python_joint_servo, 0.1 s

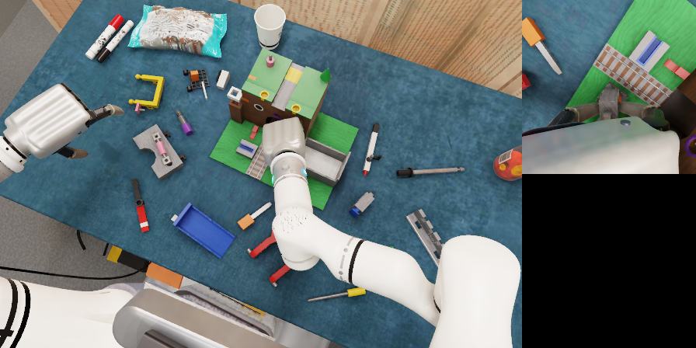R joints 61 -114 31 -84 -14 57 -92, 385 19 56, -11 -4 -99, 85 52 -12, 20, tips -4 75 124, -2 120 131, -9 86 77, -27 86 72, -46 90 69. L joints -8 -61 8 -99 106 86 26, 259 328 185, 34 -16 -93, 84 -39 38, 95, tips -3 42 134, -3 153 143, 10 86 85, 28 87 81, 46 93 78. Camera 132 -46 767, 28 11 -95, 39 -92 0
right.servo_j([1.072, -1.982, 0.534, -1.461, -0.253, 0.996, -1.613])
right.gripper.move(0.020)
right.move_thumb(-0.004, 0.075, 0.124)
right.move_index(-0.002, 0.120, 0.131)
right.move_middle(-0.009, 0.086, 0.077)
right.move_ring(-0.027, 0.086, 0.072)
right.move_little(-0.046, 0.090, 0.069)
left.servo_j([-0.138, -1.065, 0.145, -1.725, 1.851, 1.502, 0.452])
left.gripper.move(0.095)
left.move_thumb(-0.003, 0.042, 0.134)
left.move_index(-0.003, 0.153, 0.143)
left.move_middle(0.010, 0.086, 0.085)
left.move_ring(0.028, 0.087, 0.081)
left.move_little(0.046, 0.093, 0.078)

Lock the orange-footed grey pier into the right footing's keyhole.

right.servo_j([1.141, -2.063, 0.577, -1.416, -0.184, 1.173, -1.575])
right.gripper.move(0.000)
